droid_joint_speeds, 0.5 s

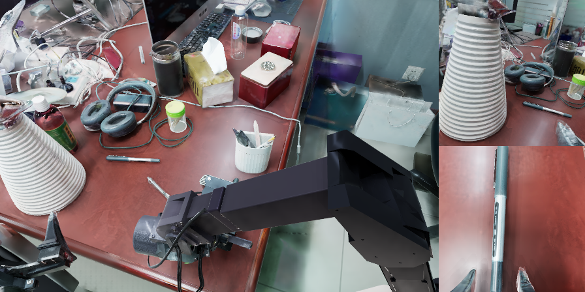R joints 63 122 82 -58 40 102, 255 -27 21, 52 -37 -77, -58 -82 0, 29. L joints -2 4 1 3 1 -5, 243 286 168, 100 -4 -2, -4 -99 11, 88. Camera -32 36 606, 64 -15 -76, -23 -97 0

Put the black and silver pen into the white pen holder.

[-0.01, 0.01, -0.03, 0.04, 0.00, -0.02, 1.00, 0.00, 0.00, 0.00, 0.00, 0.00, 0.00, 0.00]
